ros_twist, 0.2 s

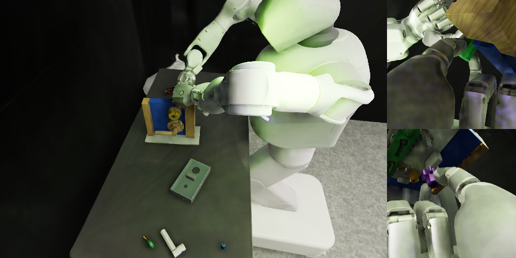R 487 -143 157, 16 98 -7, 10 6 99, 13, tips -47 -80 195, -46 -101 195, -29 -73 101, -9 -76 96, 11 -84 87. L 457 -72 216, 12 -66 -75, 99 12 6, 13, tips -41 85 192, -42 107 192, -23 80 98, -2 81 92, 15 86 84. Camera 364 727 826, 4 -70 -72, -100 -5 0

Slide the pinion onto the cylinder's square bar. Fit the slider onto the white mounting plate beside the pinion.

right_twist: {linear: {x: 0.000, y: 0.000, z: 0.000}, angular: {x: 0.00, y: 0.00, z: 0.00}}
right_gripper: {position: 0.000}
right_thumb: {thumb_x: 0.000, thumb_y: 0.000, thumb_z: 0.000}
right_index: {index_x: 0.000, index_y: 0.000, index_z: 0.000}
right_middle: {middle_x: 0.000, middle_y: 0.000, middle_z: 0.000}
right_ring: {ring_x: 0.000, ring_y: 0.000, ring_z: 0.000}
right_little: {little_x: 0.000, little_y: 0.000, little_z: 0.000}
left_twist: {linear: {x: 0.002, y: 0.014, z: 0.000}, angular: {x: 0.00, y: 0.00, z: 0.00}}
left_gripper: {position: 0.000}
left_thumb: {thumb_x: 0.000, thumb_y: 0.000, thumb_z: 0.000}
left_index: {index_x: 0.000, index_y: 0.000, index_z: 0.000}
left_middle: {middle_x: 0.000, middle_y: 0.000, middle_z: 0.000}
left_ring: {ring_x: 0.000, ring_y: 0.000, ring_z: 0.000}
left_little: {little_x: 0.000, little_y: 0.000, little_z: 0.000}
